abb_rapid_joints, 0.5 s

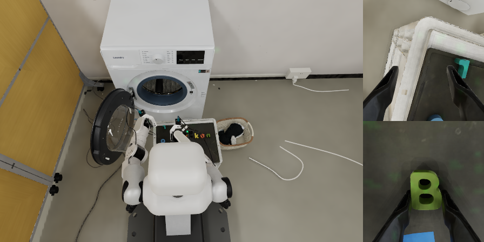R joints -34 5 40 34 24 -40 75, 346 -21 481, 31 1 -95, 5 -100 0, 24. L joints -53 11 -42 64 -70 23 52, 410 141 522, 44 -15 -89, 31 -90 30, 40. Camera -132 -11 1608, 46 -2 -89, -3 -100 1
T_ROB_R: MoveAbsJ [-34.5,4.8,40.0,34.3,24.5,-39.7,75.3], vmax, fine, tool0;
T_ROB_R: g_MoveTo 24.3;
T_ROB_L: MoveAbsJ [-52.5,11.4,-42.4,63.6,-70.0,23.2,51.9], vmax, fine, tool0;
T_ROB_L: g_MoveTo 40.2;

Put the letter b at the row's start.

T_ROB_R: MoveAbsJ [-34.4,5.1,39.8,35.1,24.7,-39.3,74.5], vmax, fine, tool0;
T_ROB_R: g_MoveTo 19.9;
